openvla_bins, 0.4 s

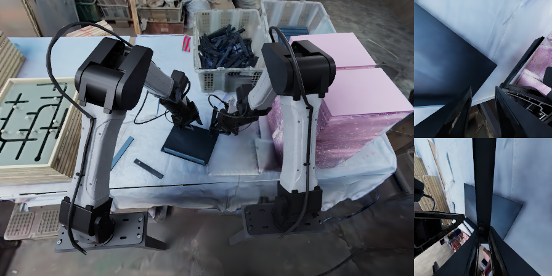R 26 -39 813, -69 24 68, 70 46 55, 19. L -45 -51 811, 45 42 78, 83 -52 -20, 40. Camera 768, 4 -51 -86

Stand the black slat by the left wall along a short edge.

128 127 128 128 128 128 0 143 111 132 140 170 151 103
